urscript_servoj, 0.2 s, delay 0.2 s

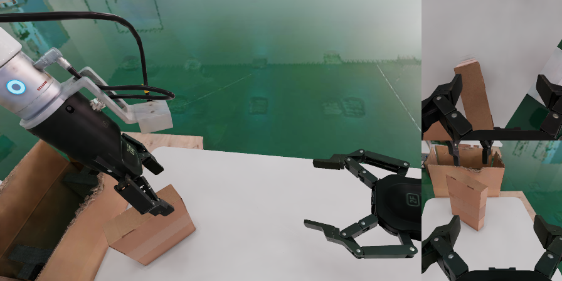R joints 78 -38 -37 69 -50 -81 5, 412 -34 377, 17 94 -31, 98 -13 13, 95. L joints -134 41 83 -72 68 99 -66, 386 210 333, 7 -35 -93, -80 -58 15, 95. Camera 229 39 700, 61 24 -76, 25 -96 -11
servoj([1.3680, -0.6715, -0.6505, 1.1961, -0.8785, -1.4064, 0.0863]) # right
rq_move(0) # right
servoj([-2.3351, 0.7223, 1.4464, -1.2648, 1.1842, 1.7286, -1.1599]) # left
rq_move(0) # left

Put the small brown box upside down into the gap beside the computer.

servoj([1.4233, -0.7298, -0.7077, 1.1749, -0.9864, -1.3871, 0.0817]) # right
servoj([-2.4421, 0.9599, 1.7678, -1.1261, 1.1842, 1.7300, -1.2583]) # left
